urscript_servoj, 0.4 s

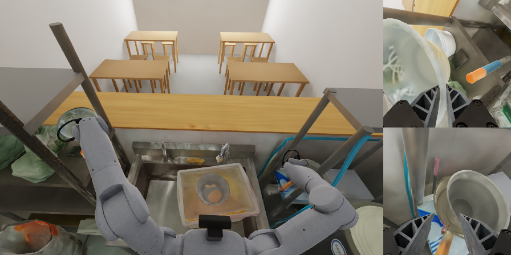R joints 58 -44 -97 -88 145 13 -28, 496 -575 500, 48 -51 -71, -49 -83 27, 35. L joints 95 78 -56 -72 -76 12 -47, 395 602 865, 47 63 -63, -47 -43 -77, 7. Camera -112 74 1457, 70 3 -71, 4 -100 0
servoj([1.0053, -0.7623, -1.6961, -1.5398, 2.5389, 0.2236, -0.4848]) # right
rq_move(146) # right
servoj([1.6543, 1.3590, -0.9742, -1.2591, -1.3209, 0.2042, -0.8289]) # left
rq_move(233) # left

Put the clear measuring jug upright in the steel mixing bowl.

rq_move(143) # right
servoj([1.4936, 1.1897, -1.0215, -1.4086, -1.1544, 0.0062, -0.8429]) # left
rq_move(255) # left
